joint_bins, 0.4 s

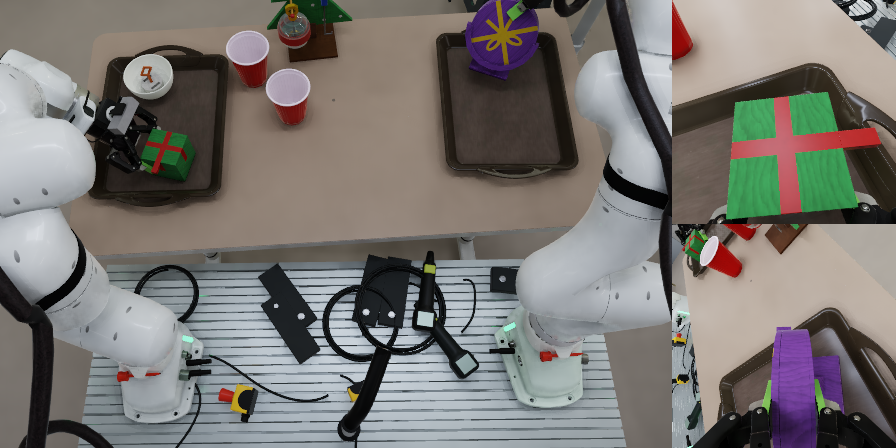R joints -9 26 -7 -81 43 86 -75, 634 -402 175, -14 66 -74, 77 -39 -50, 38. L joints -23 5 40 -136 -39 105 149, 404 395 33, -20 -64 -75, -96 29 1, 77. Camera -223 25 1105, 38 -1 -93, -6 -100 -1

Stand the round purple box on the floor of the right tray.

125 128 127 126 127 126 123 0 128 128 128 128 128 128 128 106
